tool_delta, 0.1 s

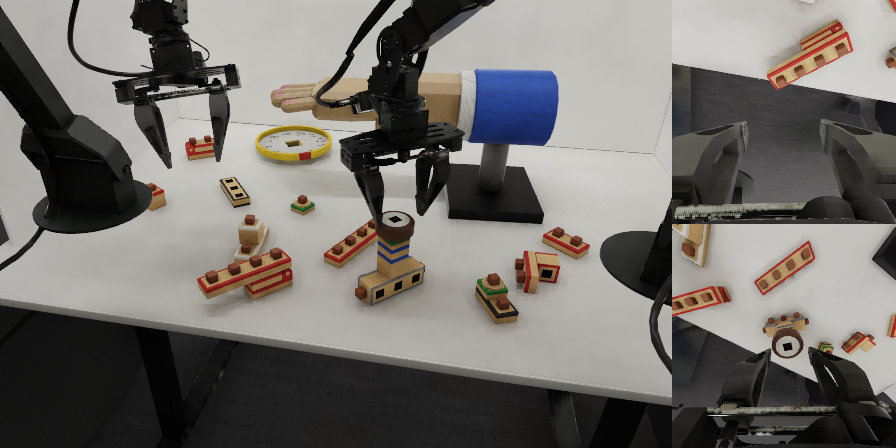R 83 338 602, 3 100 0, 93 -3 37, 56. L -184 272 629, 15 91 -38, 99 -12 10, 55. Camera 476, 0 52 86, 100 0 0

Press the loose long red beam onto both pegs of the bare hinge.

R511497428501503483485 L531517487492501483501
